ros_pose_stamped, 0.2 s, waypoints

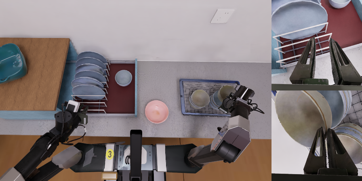R 290 -503 193, 41 -30 -86, -68 52 -51, 4. L 222 253 271, 80 -24 -55, -29 -96 0, 19. Camera 5 -1 1025, 38 0 -92, 1 -100 1
right_pose: {position: {x: 0.2902, y: -0.5030, z: 0.1926}, orientation: {x: -0.430, y: 0.863, z: -0.234, w: 0.123}}
right_gripper: {position: 0.0037}
left_pose: {position: {x: 0.2222, y: 0.2529, z: 0.2712}, orientation: {x: 0.871, y: -0.129, z: 0.469, w: 0.067}}
left_gripper: {position: 0.0194}

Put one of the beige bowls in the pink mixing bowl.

right_pose: {position: {x: 0.2838, y: -0.4757, z: 0.2029}, orientation: {x: -0.472, y: 0.840, z: -0.232, w: 0.133}}
right_gripper: {position: 0.0000}
left_gripper: {position: 0.0203}
